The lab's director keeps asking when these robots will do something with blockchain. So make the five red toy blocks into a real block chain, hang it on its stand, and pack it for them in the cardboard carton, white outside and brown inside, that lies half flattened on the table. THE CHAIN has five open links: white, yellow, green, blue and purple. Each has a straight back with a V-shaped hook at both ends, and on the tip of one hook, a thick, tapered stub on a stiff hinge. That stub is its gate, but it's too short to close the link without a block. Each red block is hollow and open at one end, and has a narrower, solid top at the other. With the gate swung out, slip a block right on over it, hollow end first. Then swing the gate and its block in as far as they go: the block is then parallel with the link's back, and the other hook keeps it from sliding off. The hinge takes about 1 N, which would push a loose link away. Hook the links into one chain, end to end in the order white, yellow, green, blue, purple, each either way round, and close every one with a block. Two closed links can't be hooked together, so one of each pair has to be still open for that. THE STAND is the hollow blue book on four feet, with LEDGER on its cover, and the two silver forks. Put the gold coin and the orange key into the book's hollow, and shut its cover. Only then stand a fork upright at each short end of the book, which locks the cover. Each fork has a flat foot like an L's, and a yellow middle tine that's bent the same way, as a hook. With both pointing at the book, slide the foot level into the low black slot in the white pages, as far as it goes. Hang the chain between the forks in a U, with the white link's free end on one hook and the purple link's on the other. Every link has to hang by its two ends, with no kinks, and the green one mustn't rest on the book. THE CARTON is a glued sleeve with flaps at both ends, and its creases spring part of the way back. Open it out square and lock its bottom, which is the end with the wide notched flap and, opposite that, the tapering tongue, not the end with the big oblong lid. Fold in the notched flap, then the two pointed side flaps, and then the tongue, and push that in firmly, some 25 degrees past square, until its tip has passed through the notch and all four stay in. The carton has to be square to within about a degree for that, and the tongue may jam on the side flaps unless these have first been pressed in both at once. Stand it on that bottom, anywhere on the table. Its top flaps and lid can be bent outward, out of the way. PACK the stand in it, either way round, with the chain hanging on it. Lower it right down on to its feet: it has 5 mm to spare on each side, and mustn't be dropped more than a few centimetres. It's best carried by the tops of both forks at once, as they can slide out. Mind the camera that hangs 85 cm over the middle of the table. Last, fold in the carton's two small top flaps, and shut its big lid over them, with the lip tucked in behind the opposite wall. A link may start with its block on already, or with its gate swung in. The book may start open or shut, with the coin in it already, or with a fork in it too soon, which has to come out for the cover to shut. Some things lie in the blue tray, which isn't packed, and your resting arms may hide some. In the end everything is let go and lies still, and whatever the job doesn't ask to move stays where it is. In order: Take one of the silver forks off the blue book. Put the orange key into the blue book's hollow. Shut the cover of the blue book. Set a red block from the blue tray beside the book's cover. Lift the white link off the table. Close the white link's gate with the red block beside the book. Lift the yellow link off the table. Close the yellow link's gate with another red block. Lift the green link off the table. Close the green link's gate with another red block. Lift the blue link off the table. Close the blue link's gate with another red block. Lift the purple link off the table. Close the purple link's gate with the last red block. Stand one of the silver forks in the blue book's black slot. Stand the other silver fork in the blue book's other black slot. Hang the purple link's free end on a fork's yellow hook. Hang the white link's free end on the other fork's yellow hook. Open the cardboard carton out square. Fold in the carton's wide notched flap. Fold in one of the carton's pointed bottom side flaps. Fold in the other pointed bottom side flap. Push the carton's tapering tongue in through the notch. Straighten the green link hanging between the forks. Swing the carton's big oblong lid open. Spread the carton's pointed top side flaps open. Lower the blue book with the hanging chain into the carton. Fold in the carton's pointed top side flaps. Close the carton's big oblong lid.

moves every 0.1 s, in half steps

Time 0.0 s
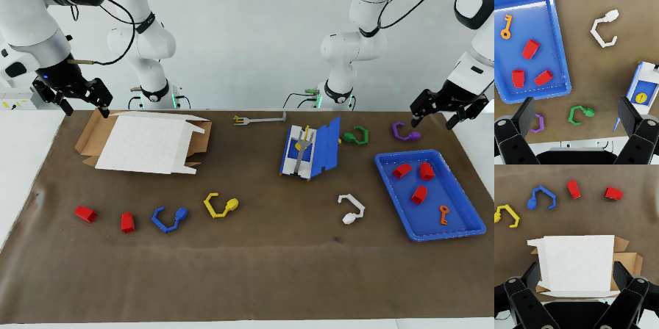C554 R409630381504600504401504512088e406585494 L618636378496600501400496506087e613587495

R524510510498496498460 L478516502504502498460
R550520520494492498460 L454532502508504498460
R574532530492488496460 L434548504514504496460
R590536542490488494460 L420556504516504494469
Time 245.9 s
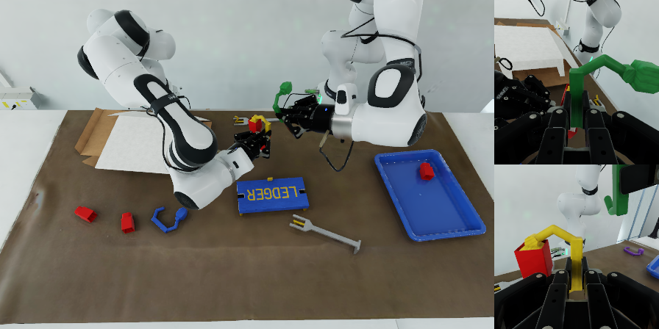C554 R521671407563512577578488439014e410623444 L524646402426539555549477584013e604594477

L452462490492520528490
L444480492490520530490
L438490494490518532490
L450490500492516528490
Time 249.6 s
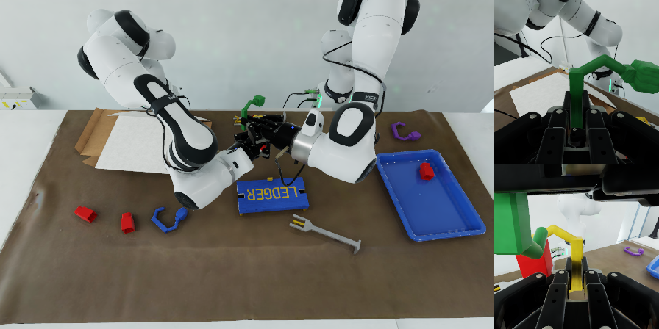C554 R521671407563512577578488439014e410623444 L501649399423517562564513576013e597605463

L504498502
hold
hold
hold
hold
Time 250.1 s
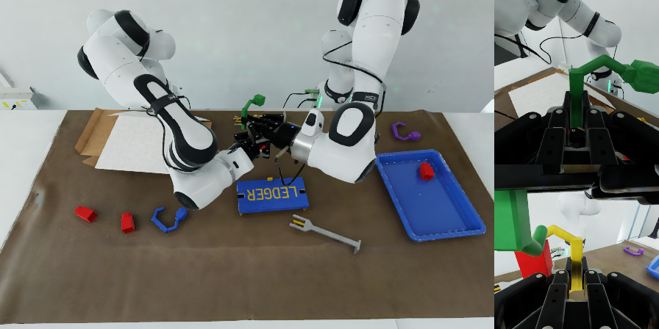C554 R521671407563512577578488439014e410623444 L501649400423516562564513576013e597605463

hold
hold
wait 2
L506508502
L512514506498498496490
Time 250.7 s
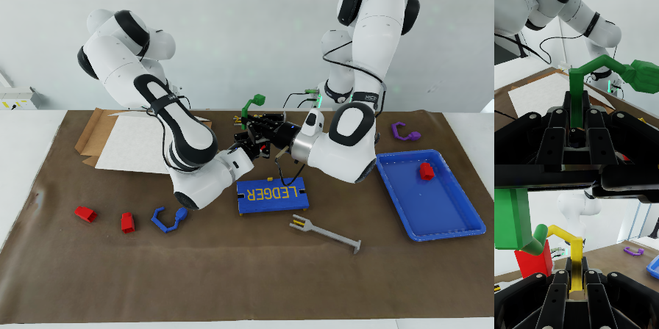C554 R521671407563512577578488439014e410623444 L501649400423517562564512576013e597605463

L516520510
L520524514
L520526522498496498490
L522528526
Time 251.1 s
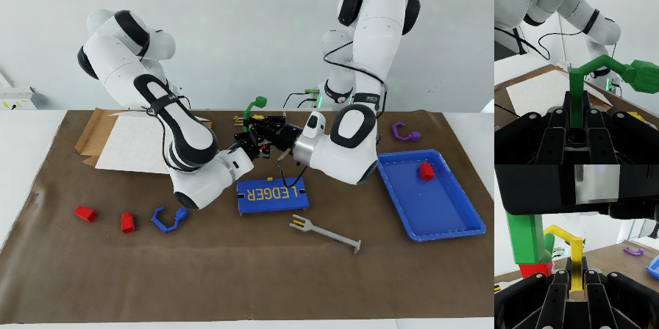C554 R521671407563512577578488439014e410623444 L503651400423517562564510576013e597605463

L524526530
L526520534494498500490
L526514538492498500490
L528508542492498500490
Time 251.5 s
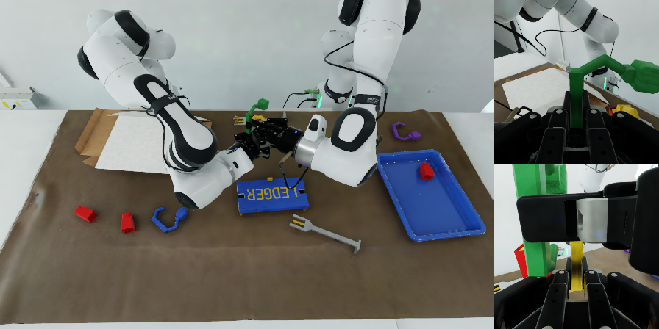C554 R521671407563512577578488439014e410623444 L505655401423517562564509576013e597604463

L528502544492498500490
L528502544492498500490
L528498544492498502490
L526498542492498502490
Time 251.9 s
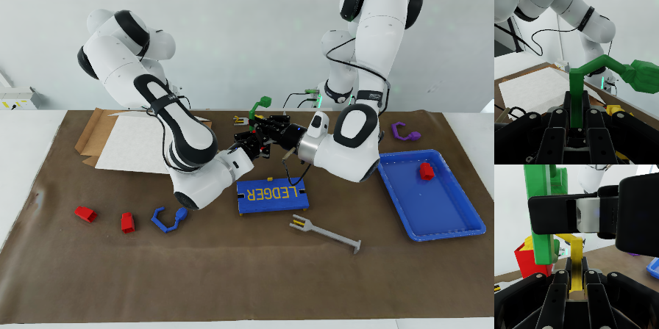C554 R521671407563512577578488439014e410623444 L507655404423517562564509576013e598602466

L522498538492498502490
L522496538492498502490
L522494538492498502490
L522494536492498500490
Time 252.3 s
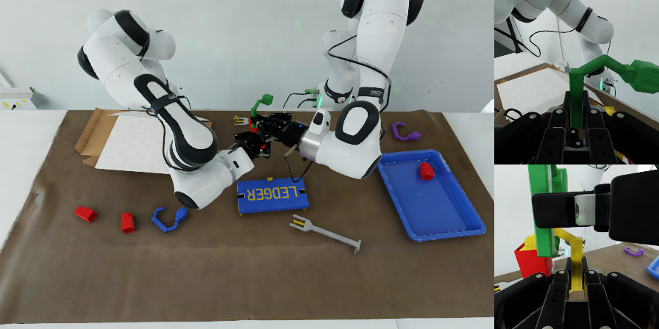C554 R522671407563512577578488439014e410623444 L508654406423517562564509577013e599601467

L522492536492498500490
L520492532492498502490
L516494528494498502490
L514496526494498502490
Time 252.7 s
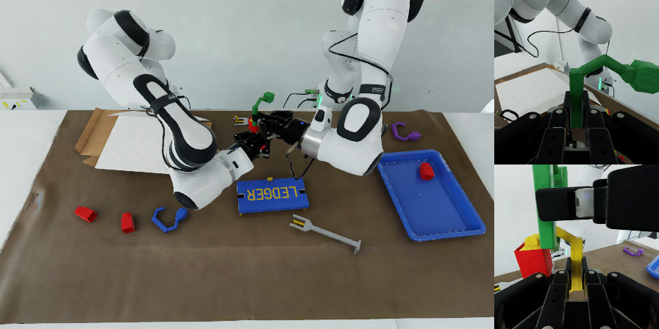C554 R521671407563512577578488438014e410623444 L509653407423517562564509577013e600599469

L514498524494498502490
L512498524494498502490
L512496524494498502490
L512496524494498502490
L512496524492498502490
L512496524492498502490
L512496522492498502490
L512496522492498502490
L512496522494498502490
L512496522494498502490
L512496522494498502490
L512496522492498502490
L512496522492498502490
L512498522494498502490
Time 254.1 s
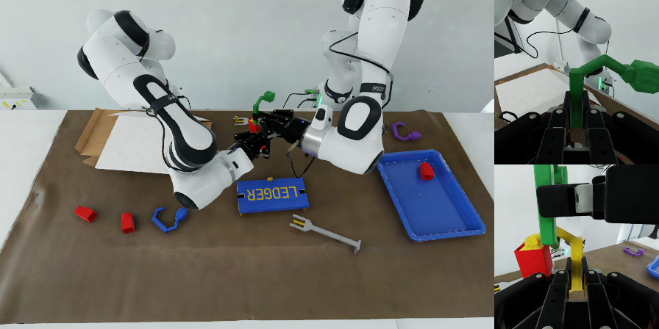C554 R521671407563512577578488438014e410623444 L509653408423518562564510576013e600599470

L510500518
L508500516
L508502514
L506502514
L506502514
L506502514
L506502514
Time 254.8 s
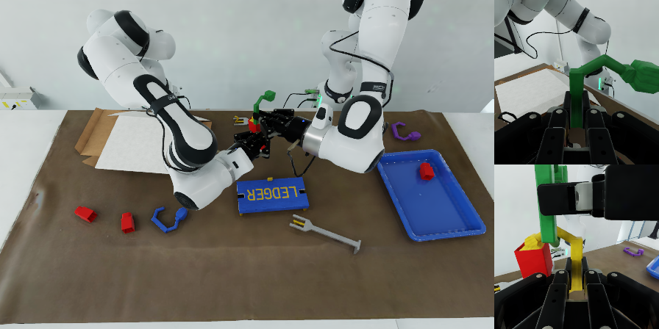C554 R521671407563512577578488438014e410623444 L510653408423518562564510576013e600598470

L506502514
L506502514
L504504510
L502504504
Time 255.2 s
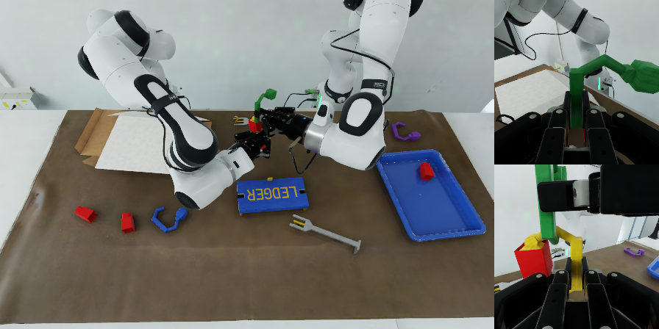C554 R522671407562512577578488439014e410623444 L511652410423518561563512576013e601597472

L500504500
R496502496 L502506498500492492490
R496502496 L504506496500486484490
R498500498 L508506496502478476490
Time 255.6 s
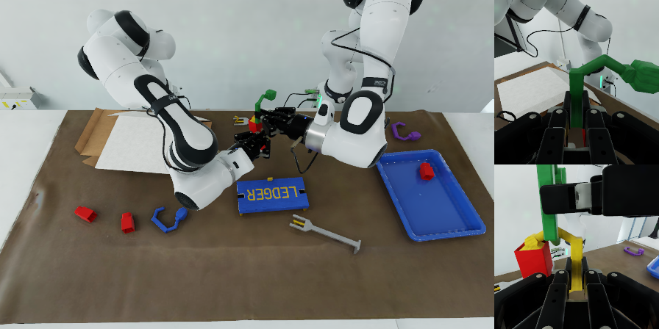C554 R521671407563512577578488439014e410623444 L511653409421520559561511578013e601596474

R498500500 L512504498504472468490
L516502500506466462490
L518500504508464460490
L520498506508462460490
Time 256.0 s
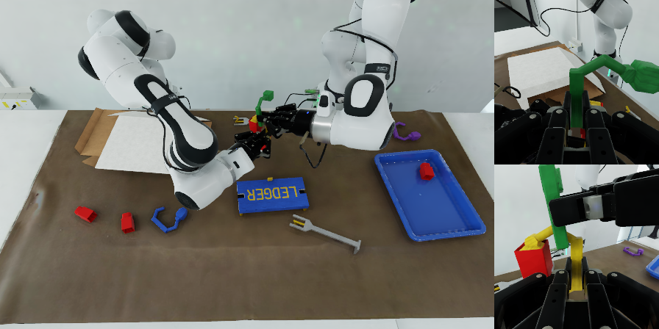C554 R522671407563512577578488439014e410623444 L512655408417532546549501587013e603591483

R496502502 L522496506510460462490
R494502500502500500520 L524496506510458464490
R492504498502500500520 L526494506510458464490
R490506498502500500520 L528494506510456466490
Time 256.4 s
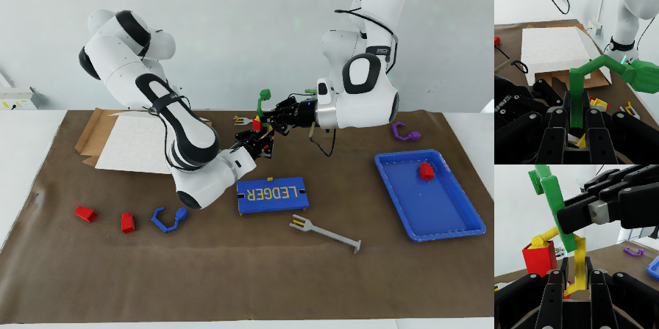C554 R522671407562513577578488439029e411623444 L515656407417546531530491595013e606587495

R490506498502500500511 L526494504508454468490
R484500490 L516496504508454470490
R476496480 L510498506508454472490
R460494460500500500500 L506498504508452474490
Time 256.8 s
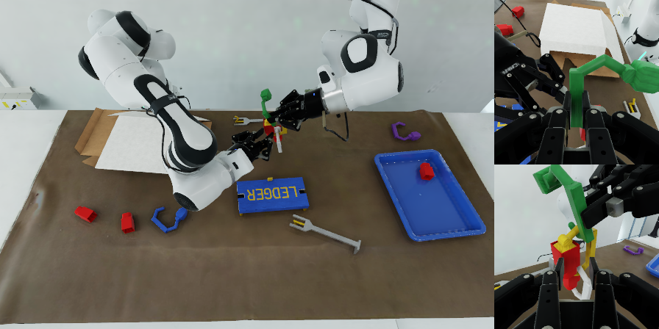C554 R520671405563513577578488439034e410623444 L520657407419557514507486599013e609585508

R448494446502500502500 L506496502506452476490
R436498438504502512514 L506496502506450478490
R428504434506504518514 L508494502506450478490
R428514442506506530513 L508492502504450480490
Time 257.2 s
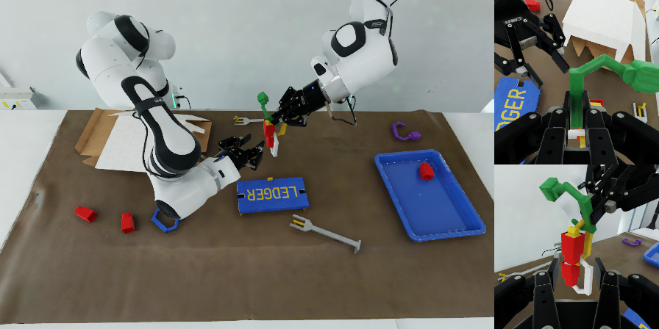C554 R511670396563517576577494437048e408625443 L522658406425566496481485597013e610585518

R428518452506506538500 L508490502504448482490
R432522464506508544500 L508488500502450486490
R434522470506508548500 L510488500502450488490
R432522474506510550500 L510488498502456490490
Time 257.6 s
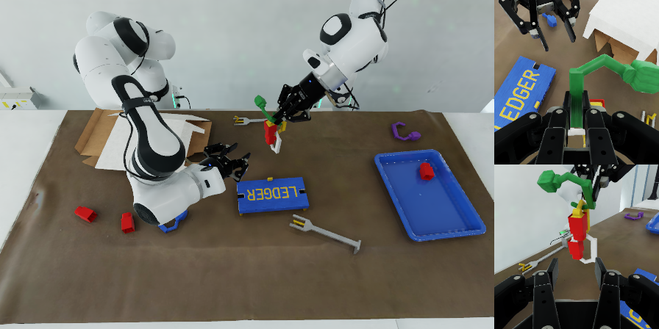C554 R500673390562528574573513433048e407625442 L524659406434572480458486590013e610585526

R430520478504512552500 L510488498502460490490
R428518478504516554500 L504486498502472494490
R428518480502516554500 L498484498500482498490
R428518482502518554500 L494482496500490500490
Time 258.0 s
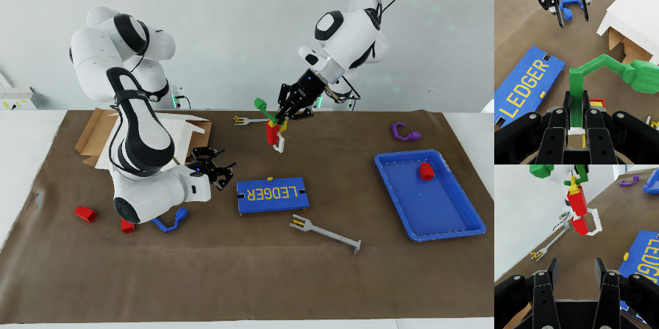C554 R490677384559541569561533428048e406622444 L526660407439575473448488584013e610586531

R428520482502518552500 L494482496500492500490
R430522484502520552500 L490482496500494500490
R430524484502522552500 L490480496500494500490
R432526484502524552500 L488480496500494500490
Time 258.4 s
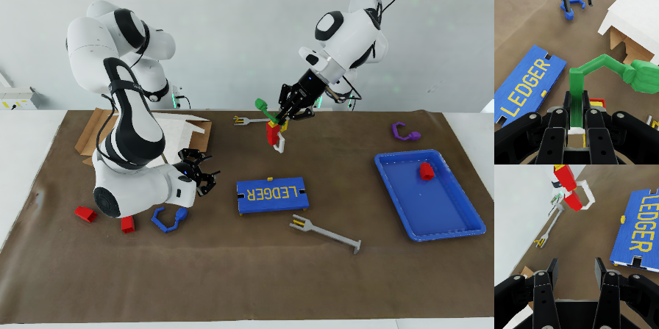C554 R479679380554554564542548423048e405619446 L527660406440575472447488584013e610586531

R432526482500526550500 L488480496500494502490
R432528482498528550500 L488480496502494502490
R432528484498528548500 L488480498502494502490
R432528486496530548500 L488480498502494502490
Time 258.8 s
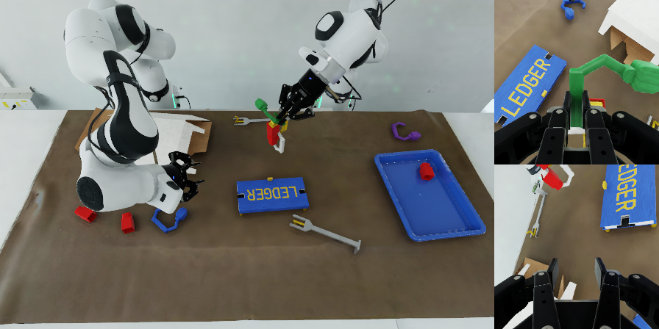C554 R469682375549566557518556419048e405616449 L527660406440575472447488584013e610586531

R430528486496530548500 L488480498502494502490
R430528488496532546500 L488480498502494502490
R430526488496532546500 L488480498500494502490
R428528488494534544500 L488482498
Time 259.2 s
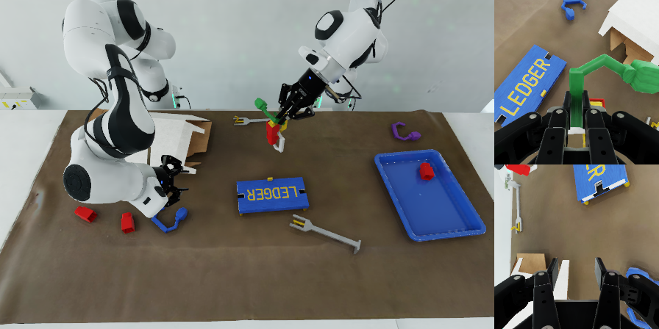C554 R458686370542577549492557418048e406612451 L527659407440575472446488583013e610586531

R428528488494536544500 L488484496
R428528490492536542500 L492488496
R426526492492538540500 L492490494
R426526492490538540500 L494490494
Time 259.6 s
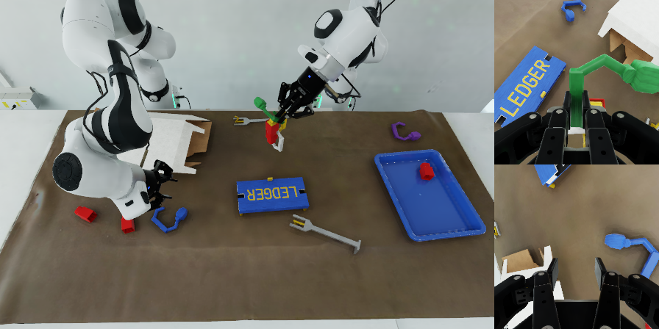C554 R448689365534586539465550421048e406608455 L526659407440575471446488583013e610586532

R426524492490538538500 L494490494
R426524492490538538500 L494490494
R428524492488540536500 L492490494
R428524492488542534500 L492490494
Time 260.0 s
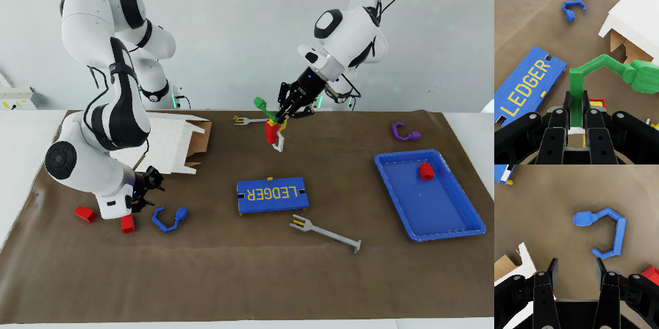C554 R437692360525593528440538429048e406605458 L526659407440575471445488583013e610586532

R428524494486542532500 L492490494
R426524494486542532500 L494490494
R426524496486542532500 L494492494
R426522496484542530500 L494492496
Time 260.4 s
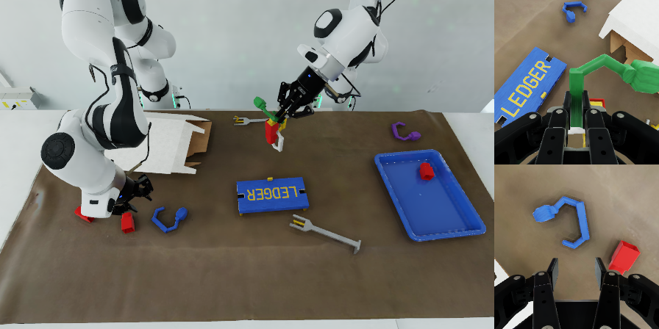C554 R426696356516597517421523443048e406602461 L526658406440574471445488583013e609586532

R432520496484540526500 L494496496
R450516504486528520500 L496496496
R456512508488524516500 L496496496
R462510508490522514500 L496496496
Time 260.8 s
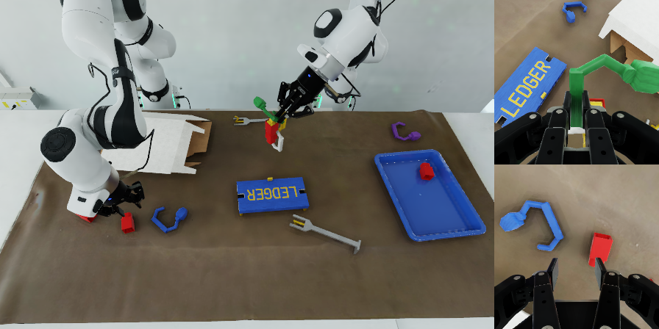C554 R419698353509599508411512457048e406601463 L526658406440574471445488583013e609586532

R464510508490520514500 L496496496
R468510510492518512500 L496496496
R478508512494510510500 L496496496
R480506514494508508500 L496498498
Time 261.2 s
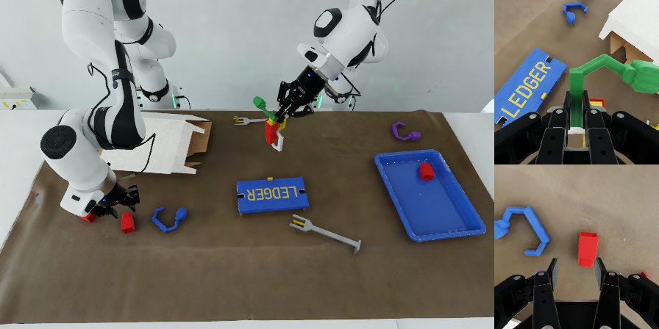C554 R415699351505600505407507465048e406600464 L526657406440574471445488583013e609586532

R480504512494508508500
R478504512494510510500
R478506512494510510500
R480506514494510510500
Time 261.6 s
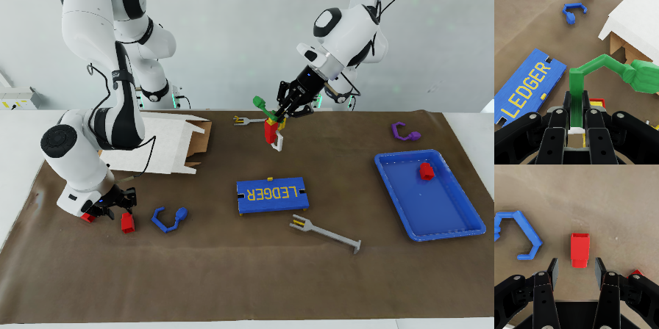C554 R412700350503600502405503470048e406600464 L525657406440574471445488583013e609586532

R486504516496506508500
R490502518496502506500
R494500518
R494500518
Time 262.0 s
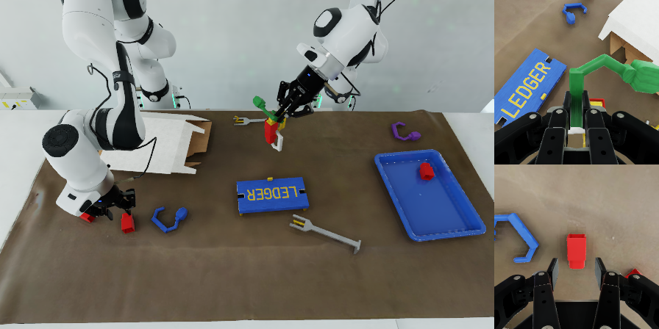C554 R411700350502600501404502471048e407600464 L525657406440574471445488583013e609586532

R494500520
R494500518
R496500518
R496502516
